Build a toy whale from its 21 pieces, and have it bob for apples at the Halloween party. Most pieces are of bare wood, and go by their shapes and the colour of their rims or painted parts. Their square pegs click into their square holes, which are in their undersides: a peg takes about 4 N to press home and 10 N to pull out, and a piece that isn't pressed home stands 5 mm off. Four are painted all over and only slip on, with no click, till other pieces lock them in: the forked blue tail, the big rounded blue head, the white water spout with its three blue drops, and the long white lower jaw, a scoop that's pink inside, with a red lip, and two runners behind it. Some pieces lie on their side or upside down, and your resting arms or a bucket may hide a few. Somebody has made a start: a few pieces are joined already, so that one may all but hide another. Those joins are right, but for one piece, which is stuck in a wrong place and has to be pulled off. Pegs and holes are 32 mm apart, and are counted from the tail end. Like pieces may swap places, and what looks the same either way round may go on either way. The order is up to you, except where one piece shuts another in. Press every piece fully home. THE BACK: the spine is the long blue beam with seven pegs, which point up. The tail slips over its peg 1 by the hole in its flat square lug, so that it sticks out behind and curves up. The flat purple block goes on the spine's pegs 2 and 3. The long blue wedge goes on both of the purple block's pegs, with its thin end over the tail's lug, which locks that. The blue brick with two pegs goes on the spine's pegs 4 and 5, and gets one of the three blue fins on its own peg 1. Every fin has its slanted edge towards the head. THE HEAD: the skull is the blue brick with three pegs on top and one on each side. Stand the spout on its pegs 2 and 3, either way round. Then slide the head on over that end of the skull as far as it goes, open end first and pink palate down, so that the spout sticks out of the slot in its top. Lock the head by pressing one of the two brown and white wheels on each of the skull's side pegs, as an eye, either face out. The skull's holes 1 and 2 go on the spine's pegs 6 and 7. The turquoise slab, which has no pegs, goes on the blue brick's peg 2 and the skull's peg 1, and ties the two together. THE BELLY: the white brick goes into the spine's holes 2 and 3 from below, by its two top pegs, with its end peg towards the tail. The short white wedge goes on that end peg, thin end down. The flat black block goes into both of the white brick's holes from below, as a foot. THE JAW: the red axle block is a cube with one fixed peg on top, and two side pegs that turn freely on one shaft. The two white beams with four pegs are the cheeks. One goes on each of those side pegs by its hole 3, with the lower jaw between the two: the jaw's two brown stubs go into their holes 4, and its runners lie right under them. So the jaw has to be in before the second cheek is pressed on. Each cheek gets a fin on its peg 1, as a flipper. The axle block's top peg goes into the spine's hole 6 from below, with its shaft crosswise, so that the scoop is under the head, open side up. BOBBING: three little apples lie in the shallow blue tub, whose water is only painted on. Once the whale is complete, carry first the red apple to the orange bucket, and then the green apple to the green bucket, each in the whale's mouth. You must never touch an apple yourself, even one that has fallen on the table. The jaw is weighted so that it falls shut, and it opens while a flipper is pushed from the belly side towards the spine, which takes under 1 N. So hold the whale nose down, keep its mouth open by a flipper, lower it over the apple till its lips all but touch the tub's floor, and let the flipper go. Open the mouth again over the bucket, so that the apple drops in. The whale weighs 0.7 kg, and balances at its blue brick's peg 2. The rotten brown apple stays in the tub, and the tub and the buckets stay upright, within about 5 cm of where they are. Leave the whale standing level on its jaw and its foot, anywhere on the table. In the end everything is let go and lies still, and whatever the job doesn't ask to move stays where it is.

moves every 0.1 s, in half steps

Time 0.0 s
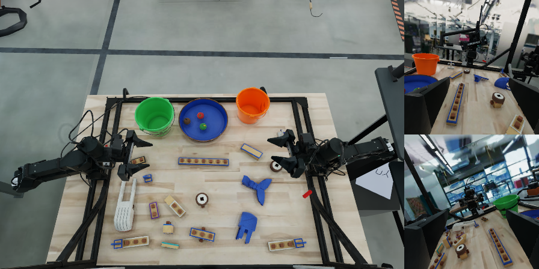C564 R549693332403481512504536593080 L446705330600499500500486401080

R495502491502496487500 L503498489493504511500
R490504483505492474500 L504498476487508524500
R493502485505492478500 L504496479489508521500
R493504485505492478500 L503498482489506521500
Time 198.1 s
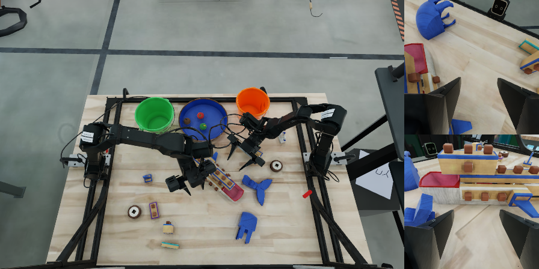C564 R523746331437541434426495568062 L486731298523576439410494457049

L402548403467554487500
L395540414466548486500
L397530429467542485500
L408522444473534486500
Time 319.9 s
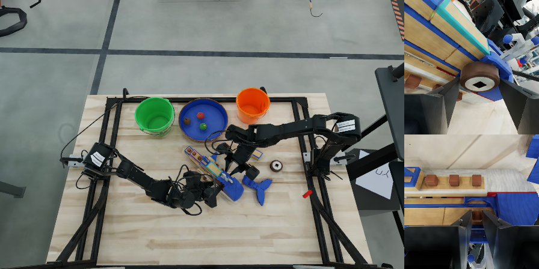C564 R517739317452572449574502433014 L508737310584537539553430452051

R499502498500500500519
R507496503500500500516
R511488510
R514484512
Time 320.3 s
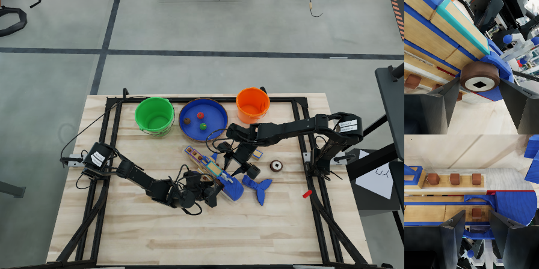C564 R518737318452571449574502433031 L508737310584537539553430452051

R514482512
R515480514
R515480514
R528462527
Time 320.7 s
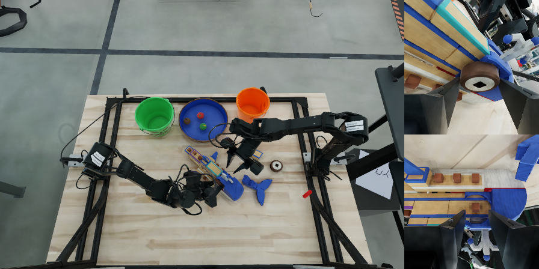C564 R520733321451571449574503433031 L508737310584537539553430452051

R541444541
R547434547
R548436546
R547436547
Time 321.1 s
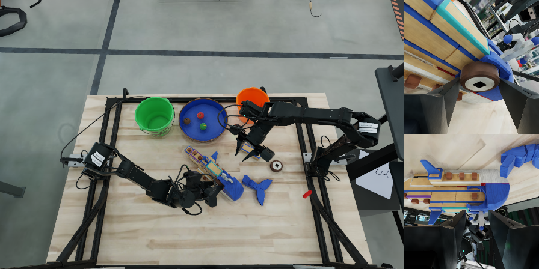C564 R529720330452571449574502433031 L508737310584537539553430452051

R548434546
R548436546501500497540
R547436547501500497540
R528460527500500500528
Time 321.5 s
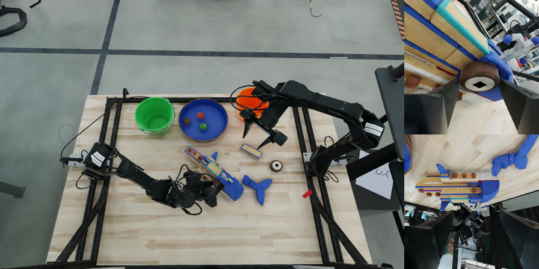C564 R538708339452572449574502433066 L508737310584537539553430452051

R510486508500500500509
hold
hold
hold
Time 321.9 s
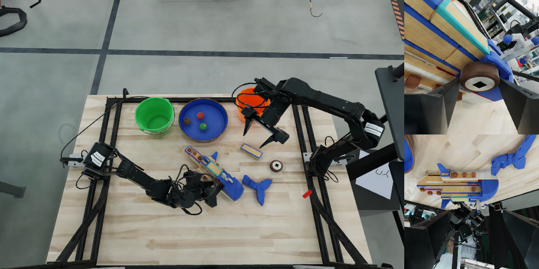C564 R538707340452571449574502433071 L508737310584537539553430452051

hold
R502506499500498500500
R506516499504492500500
R512530500510486497500
R517544501515478498500
R523556500519472496500
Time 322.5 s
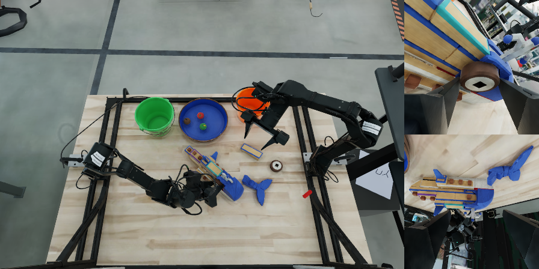C564 R541713340459576449581505442071 L508737310584537539553430452051

R531564498519464493500
R538568498519458493500
R546570495519454493500
R551572492517450494500
